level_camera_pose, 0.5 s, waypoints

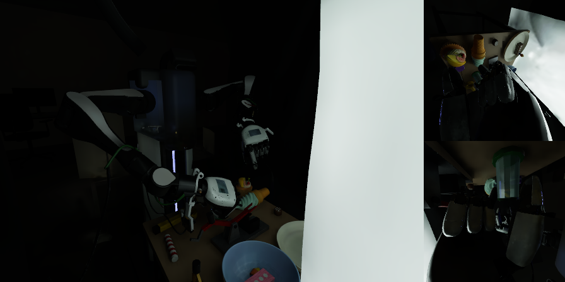R 19 360 576, 9 35 93, -100 -1 9, 51, tips 48 110 64, 50 34 70, 27 74 -2, 39 71 -18, 48 69 -36. L 158 280 723, -30 95 -8, 26 0 -97, 36, tips 32 -110 65, 36 -40 73, 25 -74 9, 40 -72 -4, 57 -69 -15. Camera 411, 0 25 97, 100 0 0
R505590394509535593400499509051t500500500i500500500m500500500r500500500l500500500 L540570431470595492526500403036t500500500i500500500m500500500r500500500l500500500

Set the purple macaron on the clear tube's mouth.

R504584391509535593400499510058 L533570428472596493516498401061t499494500i500504501
